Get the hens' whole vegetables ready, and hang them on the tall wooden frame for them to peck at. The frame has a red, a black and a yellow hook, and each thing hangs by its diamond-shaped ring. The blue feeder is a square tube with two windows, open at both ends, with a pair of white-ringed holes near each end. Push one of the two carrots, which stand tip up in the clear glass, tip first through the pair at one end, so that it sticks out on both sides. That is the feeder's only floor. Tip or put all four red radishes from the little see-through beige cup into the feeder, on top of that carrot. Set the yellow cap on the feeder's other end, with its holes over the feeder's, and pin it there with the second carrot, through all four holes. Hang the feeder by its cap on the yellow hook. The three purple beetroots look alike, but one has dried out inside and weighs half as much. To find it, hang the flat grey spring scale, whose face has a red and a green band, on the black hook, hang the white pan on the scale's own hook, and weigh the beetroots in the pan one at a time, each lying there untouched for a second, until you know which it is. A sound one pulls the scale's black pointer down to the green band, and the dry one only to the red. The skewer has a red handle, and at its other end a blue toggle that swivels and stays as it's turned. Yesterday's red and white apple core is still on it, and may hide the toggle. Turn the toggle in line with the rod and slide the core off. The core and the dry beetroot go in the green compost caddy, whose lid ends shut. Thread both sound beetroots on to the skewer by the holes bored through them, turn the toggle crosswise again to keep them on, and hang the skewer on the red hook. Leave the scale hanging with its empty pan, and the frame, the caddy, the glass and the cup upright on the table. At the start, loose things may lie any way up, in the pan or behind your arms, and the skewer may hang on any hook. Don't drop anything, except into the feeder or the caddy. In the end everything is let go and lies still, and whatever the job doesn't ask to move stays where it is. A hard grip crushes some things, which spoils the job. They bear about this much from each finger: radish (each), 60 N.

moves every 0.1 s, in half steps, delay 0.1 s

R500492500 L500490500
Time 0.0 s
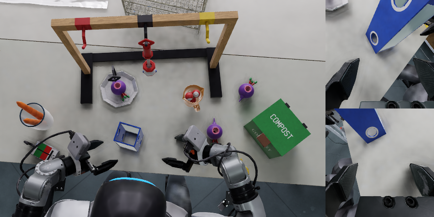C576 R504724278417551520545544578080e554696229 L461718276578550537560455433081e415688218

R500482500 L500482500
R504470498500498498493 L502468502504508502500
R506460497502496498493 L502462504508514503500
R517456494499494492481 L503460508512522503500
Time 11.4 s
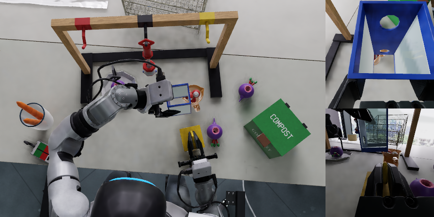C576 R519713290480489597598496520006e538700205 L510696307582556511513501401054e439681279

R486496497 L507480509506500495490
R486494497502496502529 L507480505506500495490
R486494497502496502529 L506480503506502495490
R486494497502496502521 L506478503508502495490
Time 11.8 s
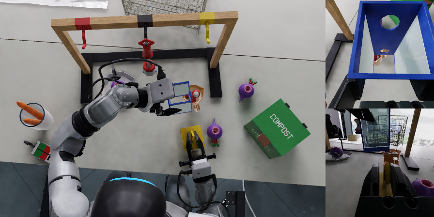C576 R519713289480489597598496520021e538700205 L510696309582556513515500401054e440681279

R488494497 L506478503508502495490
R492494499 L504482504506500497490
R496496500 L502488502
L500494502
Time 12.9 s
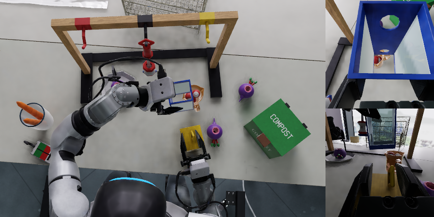C576 R517712289478487597597497522033e538700205 L511693309583555514515503401054e441680279

R501462510504504498540
R494446523508508495533
R487438531511508493514
R482440538511510491505
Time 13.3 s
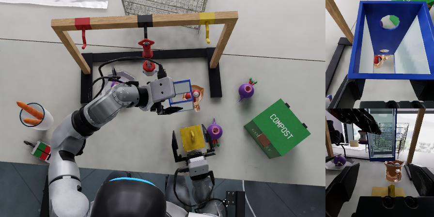C576 R516704292479483596598495520077e538700206 L511693309583555514515503401054e441680279

R478448538511510491500
R481466532505508491500
R484480524503506494500
R493492513
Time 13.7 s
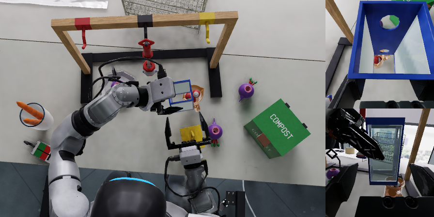C576 R512695299483478596598489515079e536704211 L511693309583555514515503401054e441680279

R496498504
R500500500
hold
hold
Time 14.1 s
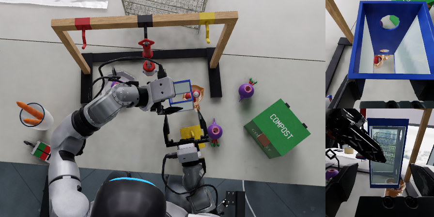C576 R512695300484478596598488514079e535705213 L511693309583555514515503401054e441680279

hold
R501502506
R501504510
R502510522
R503512530498500502500
R504510536
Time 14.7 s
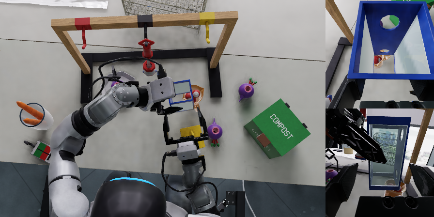C576 R512695302484477596598487513079e535705215 L511693309583555514515503401054e441680279

R504510536
R503510532
R502508520
R502504516
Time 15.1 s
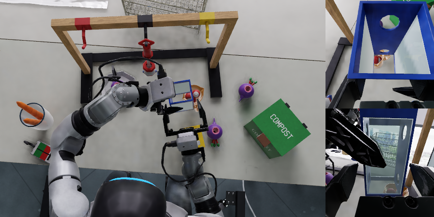C576 R512696307484477596598488513079e534707220 L511693309583555514515503401054e441680279

R502502516
R500500520
R500502520
R500500518
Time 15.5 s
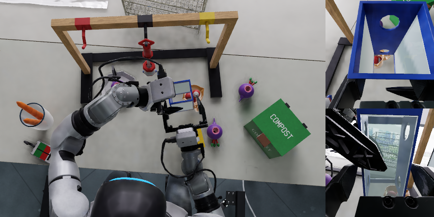C576 R511696310484477596598488513079e534707222 L511693309583555514515503401054e441680279

R502502516
R501502512
R503502508
R502502504
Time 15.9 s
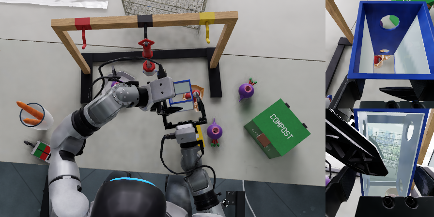C576 R511695312484478596598488513079e534708224 L511693309583555514515503401054e441680279

R502500504
R502500504498498502460
R502500504498498502460
R502500502500500502460
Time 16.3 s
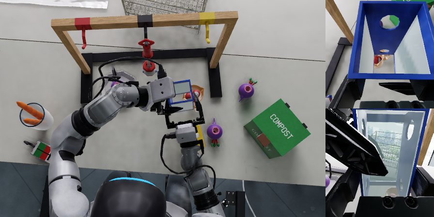C576 R511696312484478596598488514063e534708225 L511693309582555514515503401054e441680279

R502498502500500500460
R502498500500500500460
R500500500500500500460
hold
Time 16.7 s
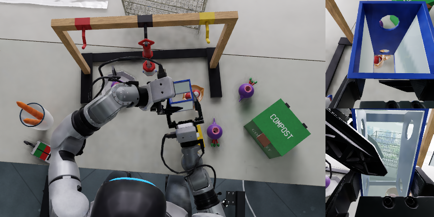C576 R511696312484478596598489514060e534708225 L511693309582555515515503401054e441680279

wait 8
L500500500500500500507
hold
hold
hold
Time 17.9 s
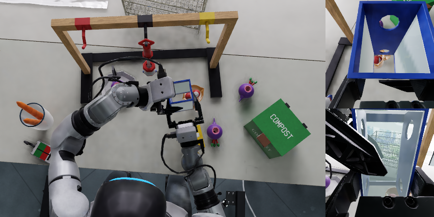C576 R511696312484479596598489514060e534708225 L511693309582555515515503401054e441680279

hold
L500502500500500500522
L500500500500500500522
L500502500500500500513
hold
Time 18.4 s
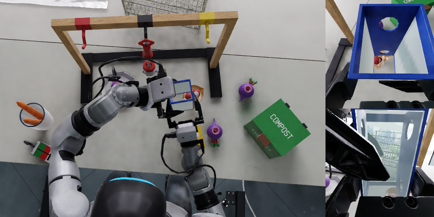C576 R511696312484479596598489514060e534708225 L511693309583554515515503401074e441680279

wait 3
L494500499
L488496497
L475486494
L465478494
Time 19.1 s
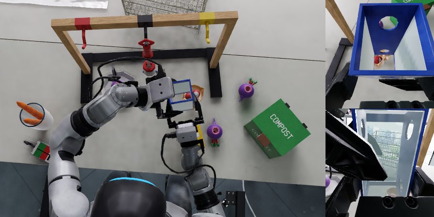C576 R511696312484479596598489514060e534708225 L510692309583554515515504401075e439680279

L454476487500498496496
L448476483501496494500
L439480476505490487492
L435480471508484483494
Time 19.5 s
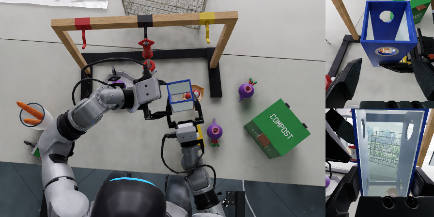C576 R511696312484479596598489514060e534708225 L502689307583552517518504402071e432680276

L430484467512480479491
L430482465514480478493
L441482472514482480500
L441480472516482482494
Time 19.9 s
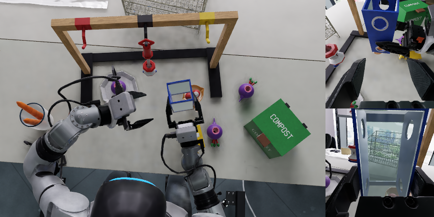C576 R511696312484479596598489514060e534708225 L489689301586542529530504405061e422687263

L437484470516480482494
L430488467516480482500
L430488469518480482494
L427488471518478482494
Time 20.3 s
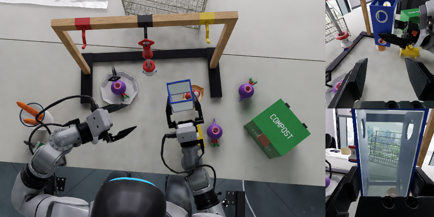C576 R511696312484479596598489514060e534708225 L477689295585531542542505410054e416691244

L427490471518478484500
L426494469519478486494
L424500470517478488494e527488393
L424504470515480488500e533484406
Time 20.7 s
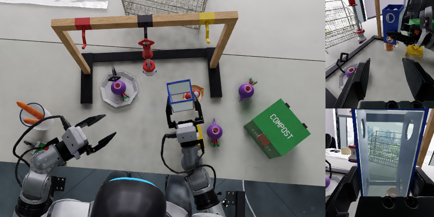C576 R511696312484479596598489514060e534708225 L464688290581516557556507418046e418693222

L425508472513480489494
L423510474513480487494
L425516472509480489500
L423520476509478489500
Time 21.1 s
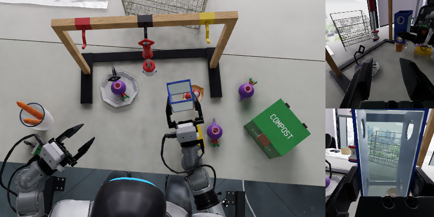C576 R511696312484479596598489514060e534708225 L450689286573504568568509427039e425693210

L421522478509478487500
L420522480509478487500
L420522484509478487500
L419524490509476487500
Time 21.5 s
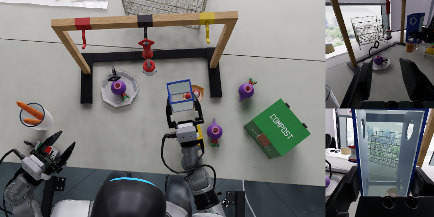C576 R511696312484479596598489514060e534708225 L437692283563494578578509438038e430695207

L419524492509476487500
L419528498509478487500
L420530504509478487500
L424530508507478489500
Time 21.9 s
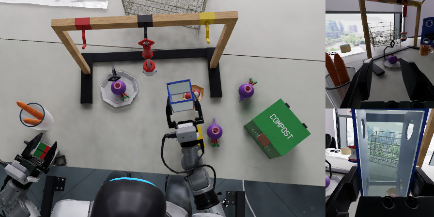C576 R511696312484479596598489514060e534708225 L423696283551482584586507450038e431698212

L446522502501484494500
L456518501500488496500
L462516504502490496500
L464516506502490498500
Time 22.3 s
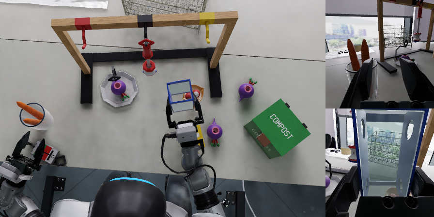C576 R511696312484479596598489514060e534708225 L414699286541476588591504459038e430701217

L470514503502492498500e481494510
L474512501e481490506
L482510500500496498500
L486512499
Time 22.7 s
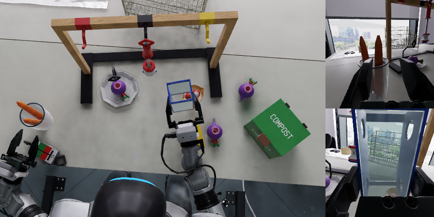C576 R511696312484479596598489514060e534708225 L409701287536473589593504464038e428701221

L488510499500496498500
L484510500
L482508502500496500500
L488506499
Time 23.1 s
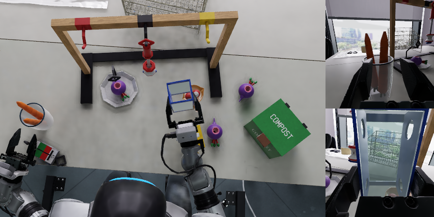C576 R511696312484479596598489514060e534708225 L406702288533471590594502466038e427702224

L493504495e487490491
L497502492e487488487
L499504494
L500504496
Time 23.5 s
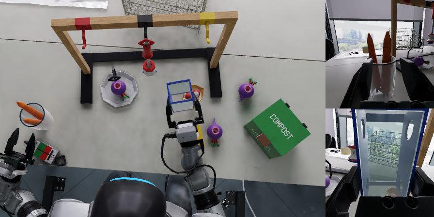C576 R511696312484479596598489514060e534708225 L406702289533470590594503467038e426701224

L497504494
L500502496
hold
hold
